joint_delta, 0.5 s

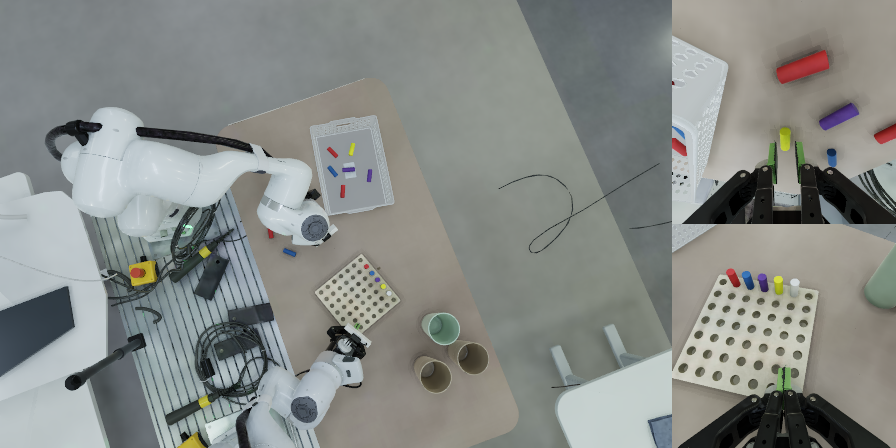R joints 17 -5 15 -166 -2 200 3, 420 -153 48, 55 33 -77, 52 -85 0, 0. L joints -20 -2 -10 -139 22 120 25, 387 269 38, -6 40 -91, -93 -35 -10, 24. Camera 406 -19 1437, 5 13 -99, 94 -35 0

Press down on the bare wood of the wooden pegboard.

R499543509502528542475500 L500515500509508492505501
